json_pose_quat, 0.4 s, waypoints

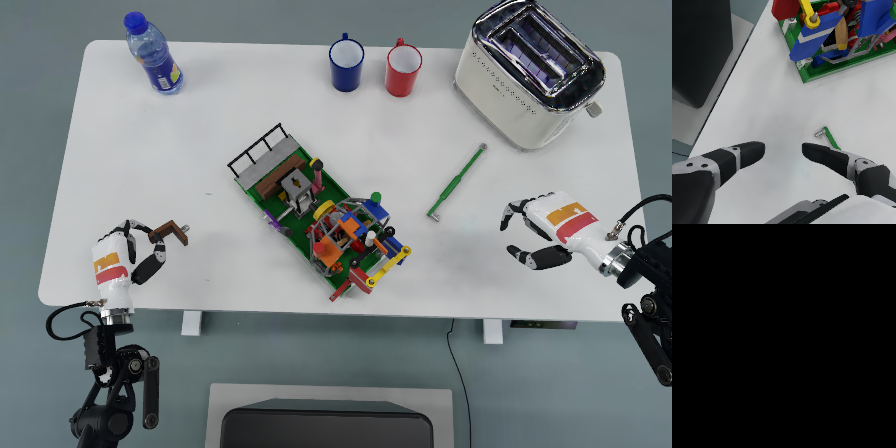R 412 -273 225, -3 55 -84, 90 38 22, 26, tips -8 108 204, -9 157 208, -16 119 145, -37 123 145, -55 128 144. L 429 334 98, 69 -52 -51, 71 62 34, 9, tips -17 129 182, -10 167 181, 1 134 131, 21 141 129, 39 150 128. Camera 182 -12 1023, 29 1 -96, 4 -100 0
{"right": {"position": [0.412, -0.273, 0.225], "rotation": [0.163, -0.505, -0.814, -0.235], "gripper": 0.026, "thumb": [-0.008, 0.108, 0.204], "index": [-0.009, 0.157, 0.208], "middle": [-0.016, 0.119, 0.145], "ring": [-0.037, 0.123, 0.145], "little": [-0.055, 0.128, 0.144]}, "left": {"position": [0.429, 0.334, 0.098], "rotation": [0.492, 0.434, 0.752, -0.059], "gripper": 0.009, "thumb": [-0.017, 0.129, 0.182], "index": [-0.010, 0.167, 0.181], "middle": [0.001, 0.134, 0.131], "ring": [0.021, 0.141, 0.129], "little": [0.039, 0.150, 0.128]}}

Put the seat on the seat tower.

{"right": {"rotation": [0.163, -0.505, -0.814, -0.234], "gripper": 0.030, "index": [-0.009, 0.157, 0.207]}, "left": {"position": [0.461, 0.259, 0.135], "rotation": [0.367, 0.629, 0.685, 0.003], "gripper": 0.000, "index": [-0.010, 0.166, 0.181]}}
